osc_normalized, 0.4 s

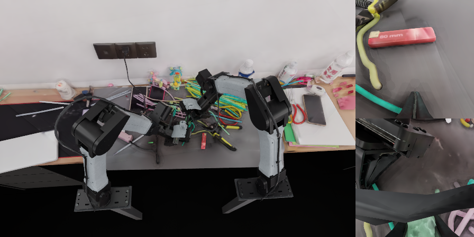R 305 -44 55, -25 60 -76, 94 35 -2, 19. L 222 -26 14, -15 -76 -64, -96 26 -8, 0. Camera -146 24 861, 49 -2 -87, -6 -100 -1

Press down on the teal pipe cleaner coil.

[0.000, 0.000, 0.000, 0.000, 0.000, 0.000, 0.72, -0.006, -0.001, 0.001, -0.067, 0.042, -0.002, 1.00]
